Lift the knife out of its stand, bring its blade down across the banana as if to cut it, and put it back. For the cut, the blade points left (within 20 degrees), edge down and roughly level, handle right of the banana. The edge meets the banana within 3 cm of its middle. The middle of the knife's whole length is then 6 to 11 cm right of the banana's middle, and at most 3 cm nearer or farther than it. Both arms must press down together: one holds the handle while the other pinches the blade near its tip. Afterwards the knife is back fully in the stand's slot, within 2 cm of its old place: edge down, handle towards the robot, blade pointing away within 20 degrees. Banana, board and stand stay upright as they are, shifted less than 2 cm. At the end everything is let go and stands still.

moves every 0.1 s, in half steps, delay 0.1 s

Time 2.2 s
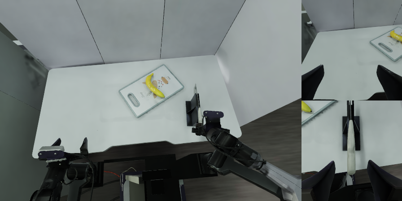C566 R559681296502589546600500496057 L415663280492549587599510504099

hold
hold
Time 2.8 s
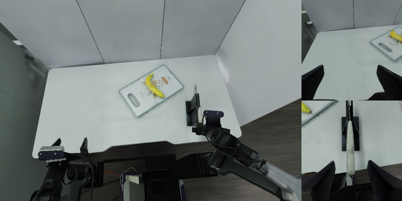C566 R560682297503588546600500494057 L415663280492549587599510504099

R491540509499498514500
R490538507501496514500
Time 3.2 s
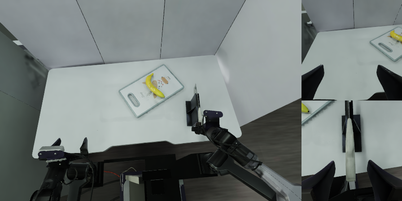C566 R560687298499589546600504494057 L415663280492549587599510504099

R492530503501498508500
R492526501502498506500
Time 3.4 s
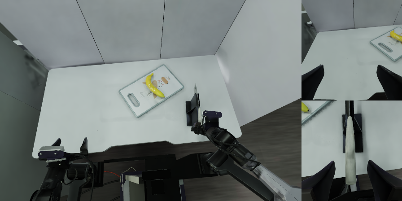C566 R559690299497589546600506495057 L415663280492549587599510504099

R494522502
R496518502
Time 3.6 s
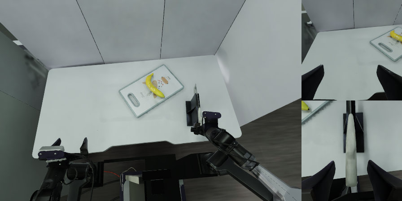C566 R559692299496588546600507496057 L415663280492549587599510504099

R496516502
R496512502
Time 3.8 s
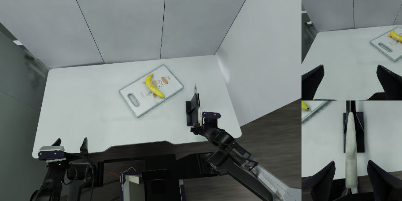C566 R559693299496588546600507496057 L415663280492549587599510504099

R498508502
R498504502500500502460
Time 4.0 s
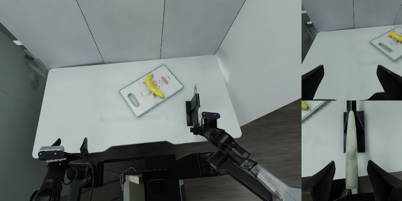C566 R559693299495588546600507496057 L415663280492549587599510504099

R498504500500500502460
R498504500500500502460
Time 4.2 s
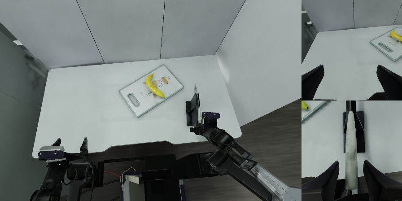C566 R559693299496589546600507496023 L415663280492549587599510504099

R498504500500500504477
R498504500500500502483
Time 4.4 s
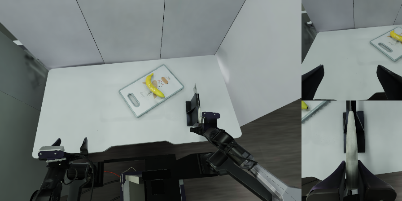C566 R559693300495588547600508495018 L415663280492549587599510504099

R498504498500500502483
R498502498500500502483
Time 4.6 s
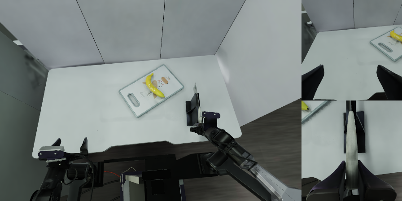C566 R559693300495588547600508495018 L415663280492549587599510504099

R498494498
R498484498
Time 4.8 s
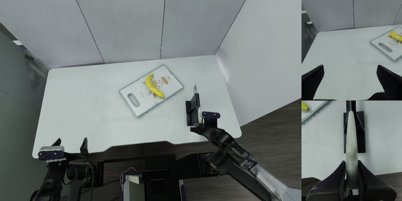C566 R559693300495588547600508495018 L415663280492549587599510504099

R500466498
R500450498
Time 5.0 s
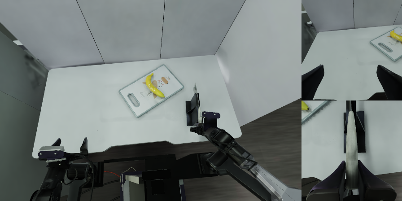C566 R559693299495589546600508495018 L415663280492549587599510504099

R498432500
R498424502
